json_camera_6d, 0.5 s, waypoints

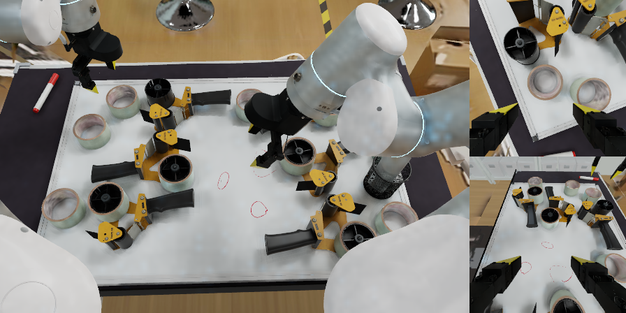R 40 -18 849, -47 47 75, -3 -85 52, 86. L -346 -210 1021, -1 52 86, -32 81 -49, 86. Camera 894, 0 -51 -86
{"right": {"position": [0.040, -0.018, 0.849], "rotation": [-0.882, -0.225, -0.415, -0.026, -0.855, 0.518], "gripper": 0.086}, "left": {"position": [-0.346, -0.210, 1.021], "rotation": [0.947, 0.281, -0.159, -0.323, 0.809, -0.491], "gripper": 0.086}}

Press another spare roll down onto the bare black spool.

{"right": {"position": [0.040, -0.018, 0.849], "rotation": [-0.883, -0.225, -0.413, -0.026, -0.854, 0.519], "gripper": 0.087}, "left": {"position": [-0.351, -0.188, 1.061], "rotation": [0.947, 0.279, -0.157, -0.320, 0.810, -0.492], "gripper": 0.087}}
